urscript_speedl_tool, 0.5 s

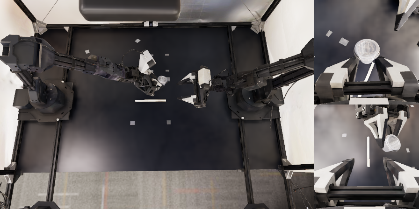R 96 845 316, -89 45 0, 0 0 100, 57. L 14 885 366, 74 67 8, 42 -36 -83, 30. Camera 975, 0 96 29, 100 0 0

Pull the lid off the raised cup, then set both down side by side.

speedl(in_tool([0.000, 0.000, 0.000, 0.00, 0.00, 0.00]), a=5) # right
rq_move(1) # right
speedl(in_tool([-0.027, 0.060, -0.044, -0.19, 0.30, 0.73]), a=5) # left
rq_move(255) # left
